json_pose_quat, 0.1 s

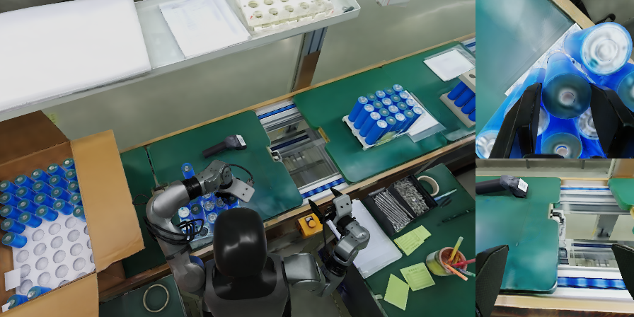R 238 -275 156, 88 38 -28, 38 -92 -3, 82. L 251 21 153, -16 -19 -97, -83 56 2, 38. Camera -89 18 1059, 48 -2 -88, -7 -100 -1
{"right": {"position": [0.238, -0.275, 0.156], "rotation": [0.130, -0.787, -0.146, -0.585], "gripper": 0.082}, "left": {"position": [0.251, 0.021, 0.153], "rotation": [0.116, 0.469, -0.874, 0.049], "gripper": 0.038}}

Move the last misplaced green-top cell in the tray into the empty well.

{"left": {"position": [0.254, -0.002, 0.181], "rotation": [0.117, 0.453, -0.882, 0.051], "gripper": 0.022}}
